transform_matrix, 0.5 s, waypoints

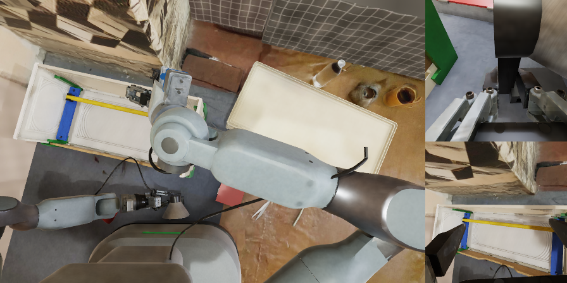R 498 -32 519, 51 36 -78, -5 -89 -45, 101. L 147 -22 47, 4 -87 -49, -100 -5 0, 20. Camera 303 -199 1137, 9 2 -100, 0 -100 -2
right matrix: 0.858 -0.048 0.512 0.498 -0.265 -0.894 0.361 -0.032 0.440 -0.445 -0.780 0.519; gripper: 0.101
left matrix: 0.029 -0.999 0.044 0.147 -0.491 -0.053 -0.869 -0.022 0.870 0.004 -0.492 0.047; gripper: 0.020

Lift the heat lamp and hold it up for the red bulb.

right matrix: 0.865 0.153 0.478 0.476 -0.085 -0.894 0.441 -0.025 0.494 -0.422 -0.760 0.509; gripper: 0.080
left matrix: -0.012 -0.999 0.042 0.148 -0.476 -0.031 -0.879 -0.020 0.879 -0.031 -0.476 0.096; gripper: 0.000
